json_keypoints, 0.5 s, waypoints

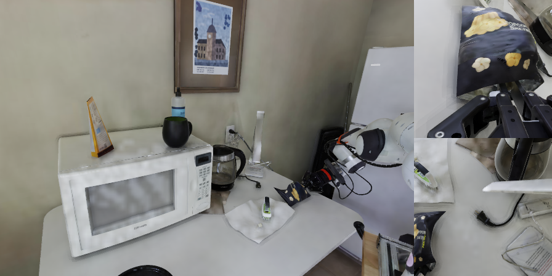R 513 395 33, -69 59 -42, 28 75 60, 13. Camera -598 211 599, 77 56 -30, 60 -80 4
{"arm": {"points": [595.2, 323.7, 82.5, 508.0, 382.7, 22.6, 517.2, 407.4, 42.6]}}

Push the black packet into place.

{"arm": {"points": [589.8, 333.5, 83.6, 504.4, 396.1, 26.3, 509.6, 411.1, 38.5]}}
